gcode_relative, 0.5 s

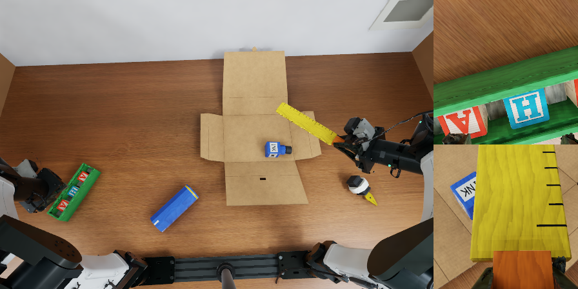R 300 -312 192, 52 59 -62, 76 -65 1, 20. L 223 479 88, 16 2 -99, 72 -68 10, 45. Camera 68 20 797, 37 -1 -93, -4 -100 -1

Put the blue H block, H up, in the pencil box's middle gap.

T1 G91 G1 X0.0 Y0.0 Z0.0 A0.0 B0.0 C0.0 S15.7
T2 G91 G1 X-5.7 Y6.1 Z15.8 A6.4 B-11.1 C-23.5 S56.8
